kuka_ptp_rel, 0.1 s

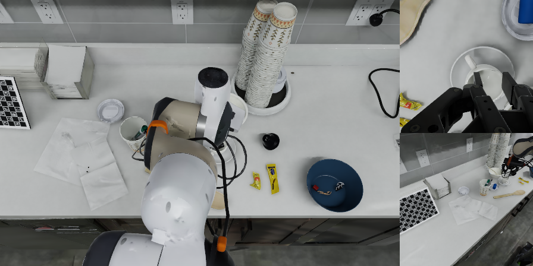R joints -3 13 -8 -115 1 131 54, 587 -113 108, 0 -1 -100, 91 42 0, 29. Camera 122 -73 1075, 46 -1 -89, 0 -100 1

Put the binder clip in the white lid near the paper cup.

PTP_REL {A1 -0.84, A2 -0.03, A3 -0.45, A4 -0.04, A5 0.16, A6 0.01, A7 -1.38}
GRIP(30.1)
